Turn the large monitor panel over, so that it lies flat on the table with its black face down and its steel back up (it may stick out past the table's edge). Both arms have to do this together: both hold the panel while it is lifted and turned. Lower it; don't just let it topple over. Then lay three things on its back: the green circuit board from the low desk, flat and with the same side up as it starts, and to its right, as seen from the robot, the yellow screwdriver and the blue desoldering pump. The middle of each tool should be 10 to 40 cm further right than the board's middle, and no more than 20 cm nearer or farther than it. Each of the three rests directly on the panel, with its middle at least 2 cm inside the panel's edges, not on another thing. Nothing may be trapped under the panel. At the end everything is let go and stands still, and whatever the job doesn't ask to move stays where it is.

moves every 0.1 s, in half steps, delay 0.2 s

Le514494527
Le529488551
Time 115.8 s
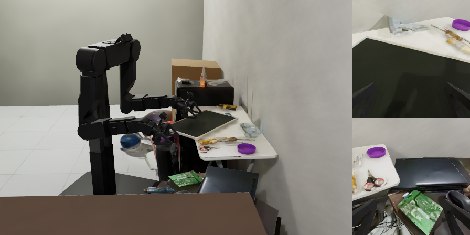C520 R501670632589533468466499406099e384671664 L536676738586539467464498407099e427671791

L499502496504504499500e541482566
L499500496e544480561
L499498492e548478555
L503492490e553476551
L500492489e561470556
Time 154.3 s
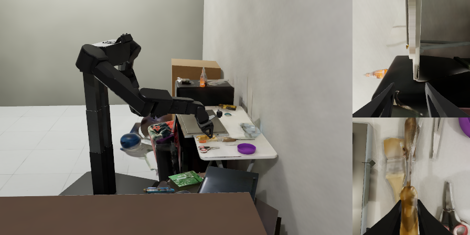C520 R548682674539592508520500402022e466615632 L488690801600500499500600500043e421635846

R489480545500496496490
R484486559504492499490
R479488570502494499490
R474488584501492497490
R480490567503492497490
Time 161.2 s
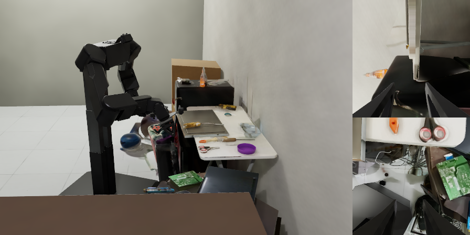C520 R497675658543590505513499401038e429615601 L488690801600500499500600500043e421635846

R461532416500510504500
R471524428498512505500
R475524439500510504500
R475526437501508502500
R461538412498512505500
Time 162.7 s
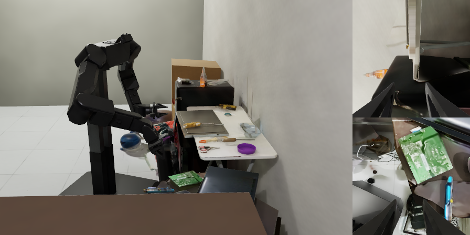C520 R485691624544590505508501400038e405610592 L488690801600500499500600500043e421635846

R471530434499508503500
R462538420500510504500
R466528425498512505500
R471522434496510506500
R478518451499506503500
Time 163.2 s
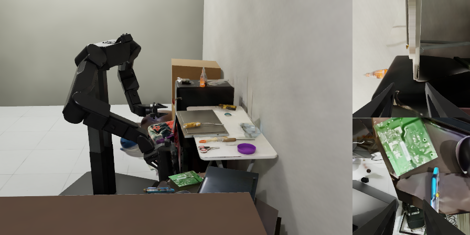C520 R481698611544590503504501400038e401608591 L488690801600500499500600500043e421635846

R477518449499508503500
R474518452499508503500
R475514456497508503500
R477510461497508503500
R479508467499506503500
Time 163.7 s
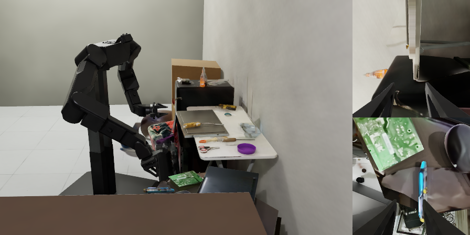C520 R479702604544590501503500400038e400608591 L488690801600500499500600500043e421635846

R477510468500506504500
R476510464500506504500
R477508466499506503500
R479506472499506503500
R479504478499506503500
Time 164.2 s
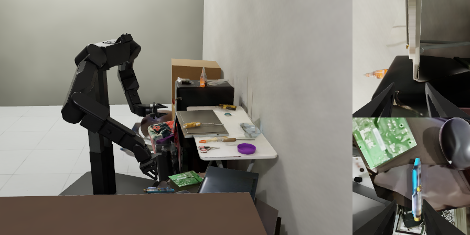C520 R478704600543590501502500400038e400608591 L488690801600500499500600500043e421635846

R482502479499506503500
R482502481
R483502483
R482502481
R486502484
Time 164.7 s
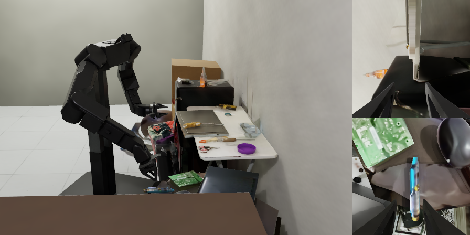C520 R477704599543590501501500400038e400608591 L488690801600500499500600500043e421635846

R494500489
hold
hold
hold
R508522499
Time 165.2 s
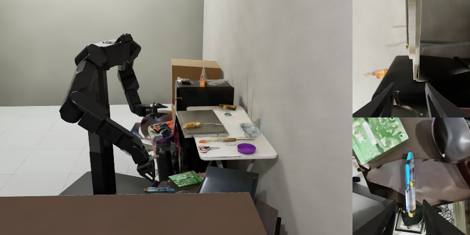C520 R475705597542591500499500400038e399608591 L488690801600500499500600500043e421635846

R516542498500498500500
R515546505
R521544522
R518540521
R514538514
R512532515
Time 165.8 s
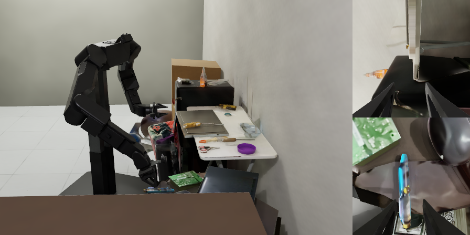C520 R478711594543590499498500400038e403612592 L488690801600500499500600500043e421635846

R510528516
R507520519
R508520521
R508522521
R510526522
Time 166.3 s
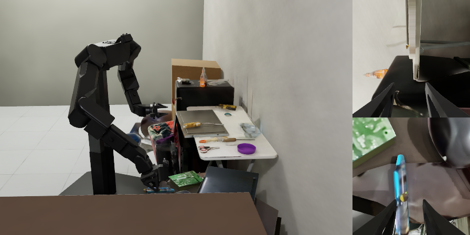C520 R480715593543590498497499400038e406615594 L488690801600500499500600500043e421635846

R511526524
R508520521
R504516518
R502512518
R503510520
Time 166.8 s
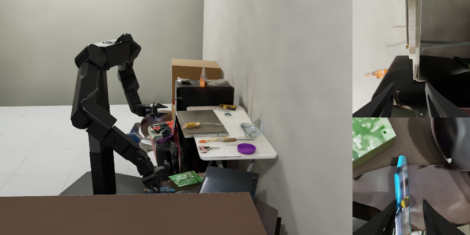C520 R481717594543590498497499400039e408617595 L488690801600500499500600500043e421635846

R504510522
R504510522
R505508519502496499462
R504504511500496500462
R500502504500498500478
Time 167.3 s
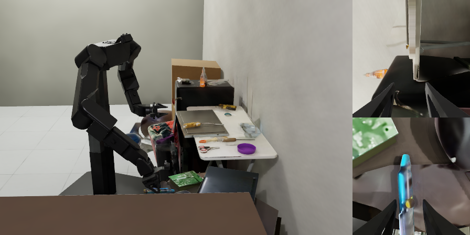C520 R481718595543591499499499400031e408617595 L488690801600500499500600500043e421635846

R501500502500500500482
R499502503500500500483
R501500504500500500483
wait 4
R501486502
R501472502
R502442499
R505416490
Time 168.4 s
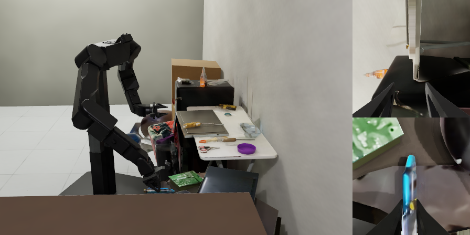C520 R481718597542591499500499400019e408617595 L488690801600500499500600500043e421635846

R514382480498500494490
R531362486499498492490
R547360506500496489490
R549366516498494490490
R559382532499494492490
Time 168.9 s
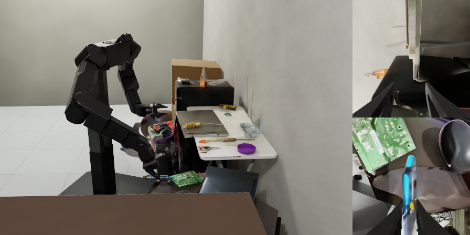C520 R482701601539592501503500400019e404608591 L488690801600500499500600500043e421635846

R567390537499494492490
R573418541501494491490
R576442549503494490490
R571458555502494495490
R549464529500498494490
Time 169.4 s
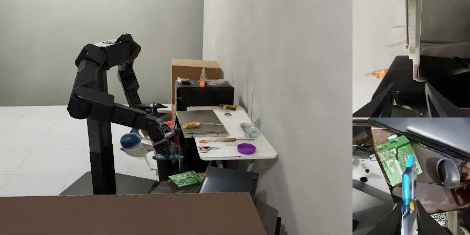C520 R493680609540592502507499400019e406602590 L488690801600500499500600500043e421635846

R551466522499498492490e526512507
R555474527e535516513
R573476548502498493490
R548484531500496496490
R548476514
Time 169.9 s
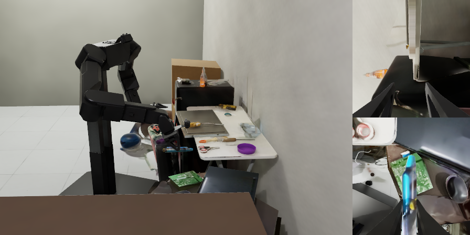C520 R505677620541591504511500401019e416606593 L488690801600500499500600500043e421635846

R554476512497500497490
R569476532
R553476527500498494490
R545480524498498494490
R547484519
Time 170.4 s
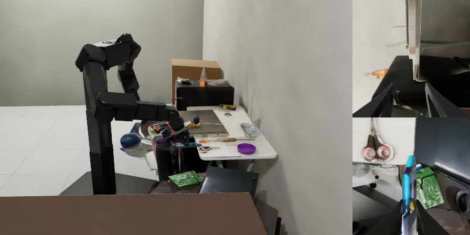C520 R516676631541591507514501401019e428610598 L488690801600500499500600500043e421635846

R564480534499498496490
R550476533500496496490
R541480525499498496490
R543484525
R553482540497500497490
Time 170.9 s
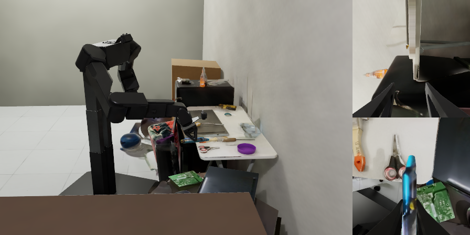C520 R525675642541591509518502402019e439612604 L488690801600500499500600500043e421635846

R544478537498496494490
R538480533
R536486529497500497490
R543484546
R536478540
